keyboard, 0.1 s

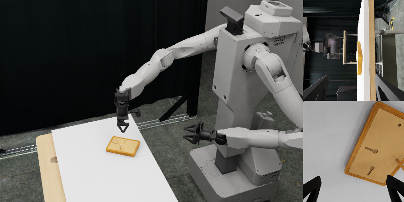R -166 1216 1522, -3 100 1, 11 1 -99, 89. L 198 1283 1542, -98 0 19, 0 100 0, 63. Base. Head 0 29. Camera 1328, 0 56 83, 100 0 0

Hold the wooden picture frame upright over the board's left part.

B 5 1 0.0
